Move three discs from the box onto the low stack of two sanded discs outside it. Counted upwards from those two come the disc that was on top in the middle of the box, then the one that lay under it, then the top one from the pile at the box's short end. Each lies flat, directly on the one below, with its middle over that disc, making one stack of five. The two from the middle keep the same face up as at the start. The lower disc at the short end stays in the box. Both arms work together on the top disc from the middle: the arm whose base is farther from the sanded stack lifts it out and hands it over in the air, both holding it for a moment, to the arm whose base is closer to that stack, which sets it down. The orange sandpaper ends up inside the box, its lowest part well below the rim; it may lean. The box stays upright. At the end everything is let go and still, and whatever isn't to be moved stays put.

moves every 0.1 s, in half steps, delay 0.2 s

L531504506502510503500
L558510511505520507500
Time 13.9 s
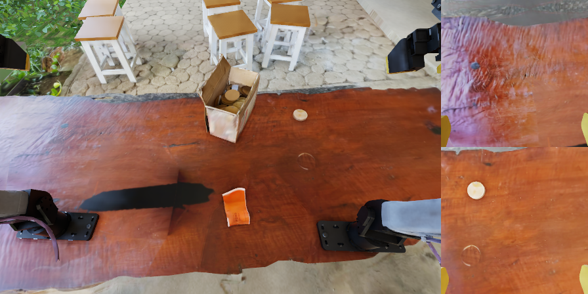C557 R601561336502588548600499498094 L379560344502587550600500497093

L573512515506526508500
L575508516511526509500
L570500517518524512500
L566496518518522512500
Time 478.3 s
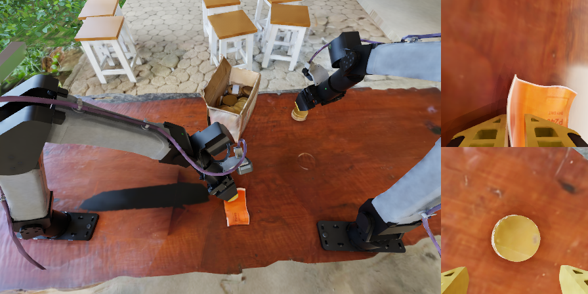C557 R574616369484591539593500537063 L509632293558573464522443421007

L492504503502500503495
L492504503502500503495
L492504503502500503506
L492504503
L492506503
L492506503
L492506503
L492506503
L492506503
L492506503
L492506503
L492506503
L492506503
L492476506
L493446507
L493414517507500503500
L494386531513498501500
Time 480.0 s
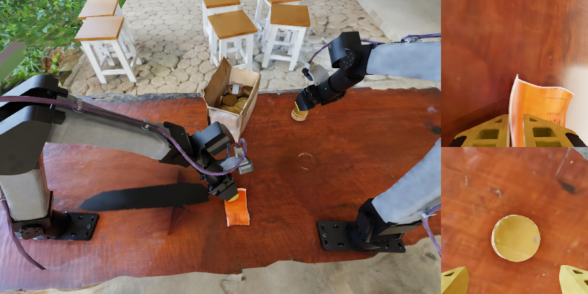C557 R574616369484591539593500537063 L510632293558572463522442421005

L498356557524496496500
L505336577532494490500
L503362568528494488500
L496370578530492491500
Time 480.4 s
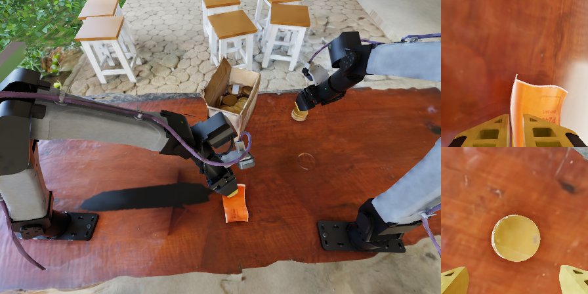C557 R574616369484591539593500537063 L509623295554577466526447419005

L489376583533492494500
L493362602539490493500
L493384585530492491500
L487390587533492494500
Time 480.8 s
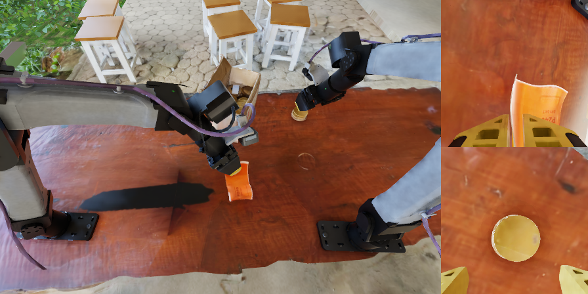C557 R574616369484591539593500537063 L511609306557580479528457414005

L484396593537490497500
L490384612544488496500
L492390629548486496500
L487412636547486501500
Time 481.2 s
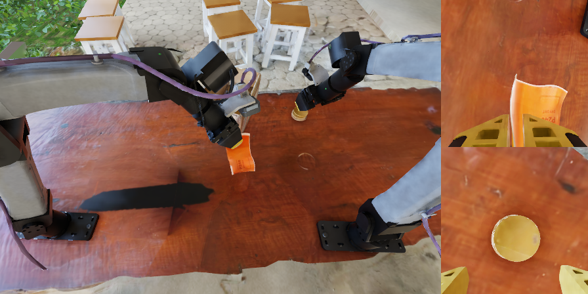C557 R574616369484591539593500537063 L511594318560580494531470410005

L484438625543486506500
L484450613541488506500
L483452602538488505500
L485452601536490502500
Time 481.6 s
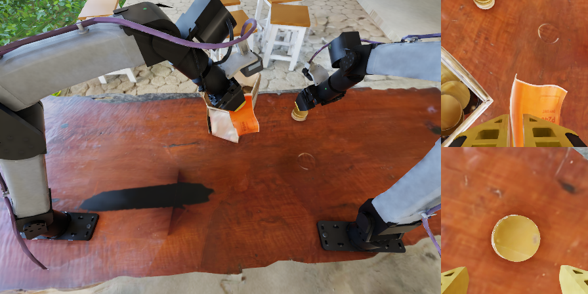C557 R574616369484591539593500537063 L512581337561578515536489408005

L486450607536490499500
L486454607534490501500
L485462608539488500500
L486468600539486500500
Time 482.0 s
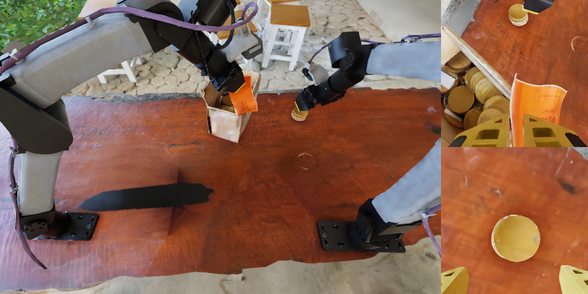C557 R574616369484591539593500537063 L512577351559575529540503409005

L486470585538488498500
L496468583537490494500
L500470578534490493500
L500468573530490491500
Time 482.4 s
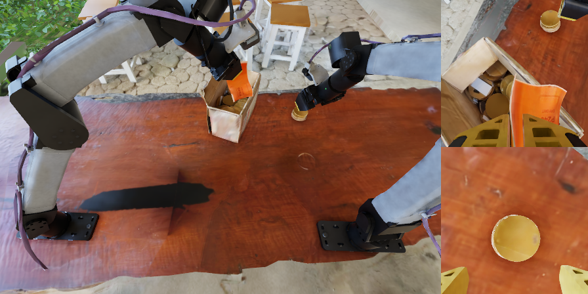C557 R574616369484591539593500537063 L511577362556572542544517412005

L501468568526492492500
L500470560523492491500
L500470556522494492500
L499458552524494489500
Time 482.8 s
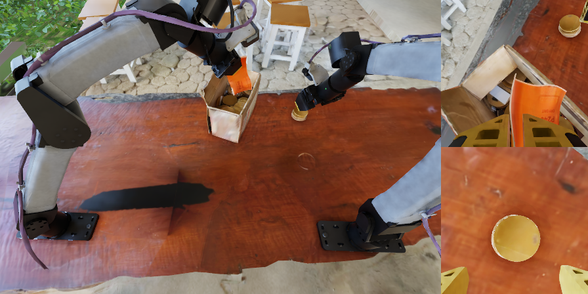C557 R574616369484591539593500537063 L511578368554569549546525415005

L499450552524494489500
L499448552523492487500
L497454546521494488500
L498454540518494487500
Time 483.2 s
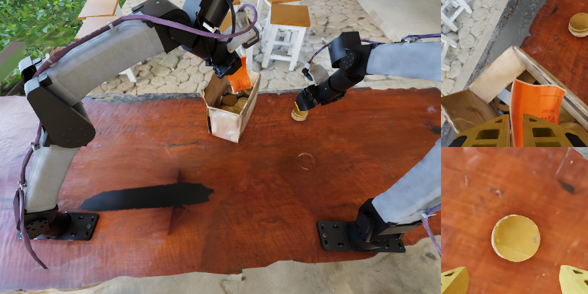C557 R574616369484591539593500537063 L511579371553567552546529416005

L498454536516494489500
L496458529515494490500
L496458529515494490500
L498458528514496488500
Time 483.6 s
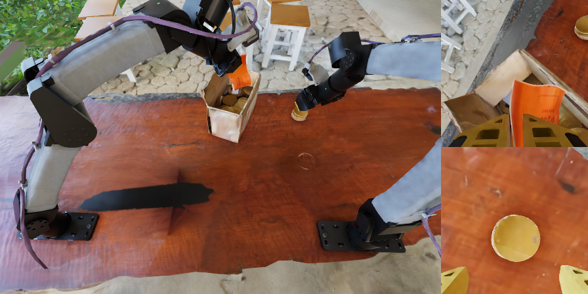C557 R574616369484591539593500537063 L511578373553565554547530417005

L497462524510496490500
L497470517507498493500
L497476507505498494500
L503482501
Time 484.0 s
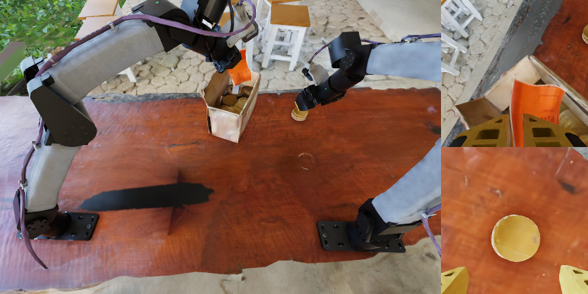C557 R574616369484591539593500537063 L511576376554562557549532419005

L502488496
L498494494
L498496494
L498496494
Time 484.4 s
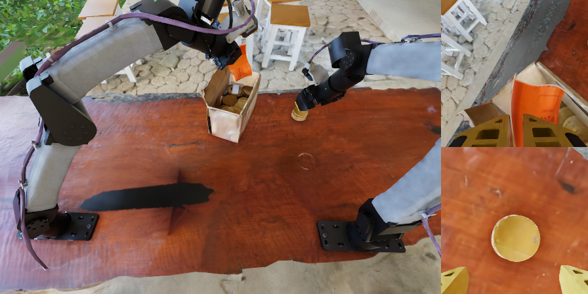C557 R574616369484591539593500537063 L511574378555559559551533420005

L498494494
L498492494
L498492494
L498494494
L498492494
L497490495
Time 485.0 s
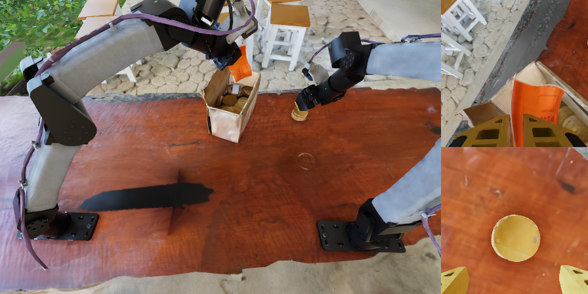C557 R574616369484591539593500537063 L511575378554560559550533420005

L498486497
L499488498
L499494498
hold
